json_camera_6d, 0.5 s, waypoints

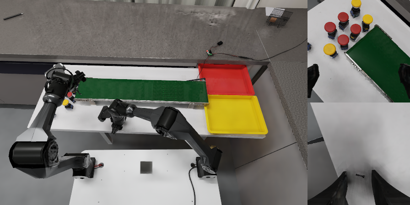R -188 125 948, -13 46 88, 29 -83 48, 32. L -386 -80 806, -32 -4 95, 73 -65 22, 100. Camera 896, 0 -50 -87
{"right": {"position": [-0.188, 0.125, 0.948], "rotation": [-0.949, -0.313, 0.029, 0.288, -0.830, 0.478], "gripper": 0.032}, "left": {"position": [-0.386, -0.080, 0.806], "rotation": [-0.610, -0.757, -0.233, 0.726, -0.652, 0.220], "gripper": 0.100}}

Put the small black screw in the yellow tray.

{"right": {"position": [-0.188, 0.126, 0.950], "rotation": [-0.949, -0.313, 0.028, 0.288, -0.830, 0.477], "gripper": 0.025}, "left": {"position": [-0.386, -0.080, 0.807], "rotation": [-0.609, -0.758, -0.233, 0.729, -0.651, 0.213], "gripper": 0.100}}
